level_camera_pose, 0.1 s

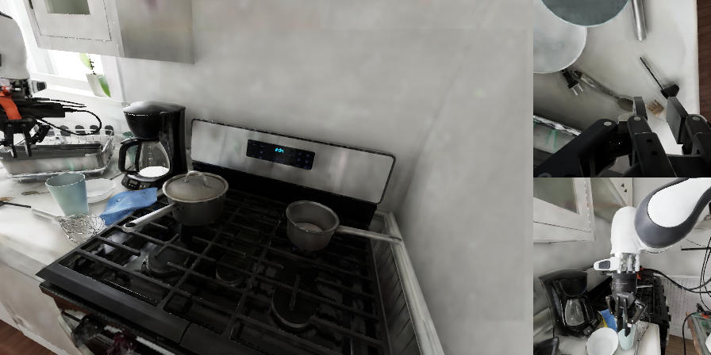R -671 280 580, -24 97 6, -56 -9 -82, 24. Camera 480, 5 44 90, 99 -11 0
R332570395476597506444491418024

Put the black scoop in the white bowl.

R322587397488599499475496403024
